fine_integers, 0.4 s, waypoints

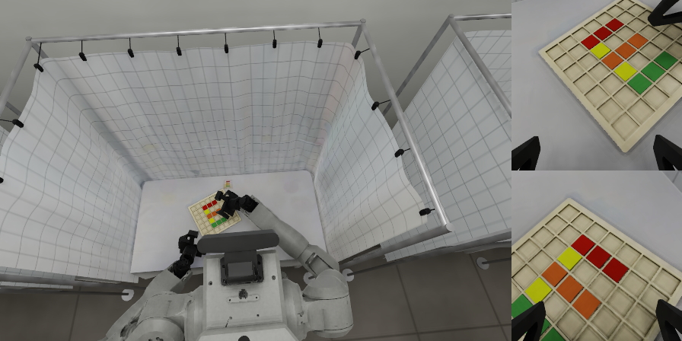R 486 122 74, 27 69 -68, 92 -39 -3, 89. L 323 243 82, 75 -13 -65, -25 -96 -10, 88. Camera 37 -30 1355, 44 -3 -90, -7 -100 0
48567,12206,7365,-21043,-13721,-8952,8867,32253,24341,8179,28038,-4298,13163,8847

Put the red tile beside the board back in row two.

48628,10263,7981,-22048,-12429,-9914,8999,32324,24283,8263,27967,-4239,13250,8998
